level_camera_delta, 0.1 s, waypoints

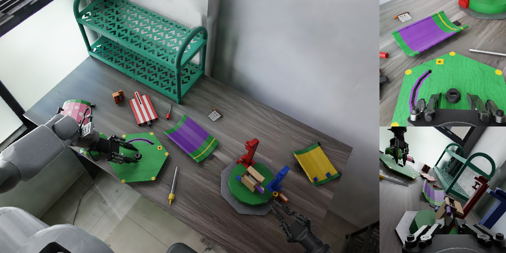R 266 953 289, -55 19 81, 62 -55 55, 19. L -201 1033 498, 71 71 6, 9 0 -100, 46. Camera 1073, 0 86 52, 100 0 0

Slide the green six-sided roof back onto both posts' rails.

R500500499501501500501 L499500501501500499454
